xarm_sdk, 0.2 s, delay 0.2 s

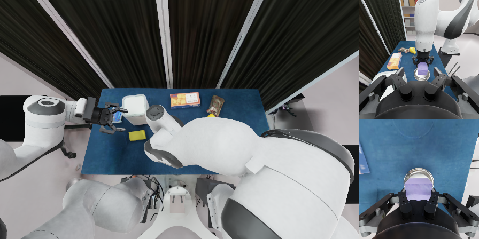R 316 115 90, 0 1 -100, -100 -8 0, 60. L 329 283 265, 6 -87 -48, -100 -8 1, 85. Camera 118 15 875, 36 1 -93, 7 -100 1
right.set_servo_cartesian([316.0, 115.4, 90.4, -180.0, 0.3, -85.3])
right.set_gripper_position(600)
left.set_servo_cartesian([329.0, 283.0, 264.8, 179.3, -61.0, -85.0])
left.set_gripper_position(848)

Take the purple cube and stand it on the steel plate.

right.set_servo_cartesian([315.7, 114.7, 78.8, -179.8, 0.3, -85.2])
right.set_gripper_position(454)
left.set_servo_cartesian([329.0, 282.9, 264.8, 179.3, -61.0, -85.0])
left.set_gripper_position(849)
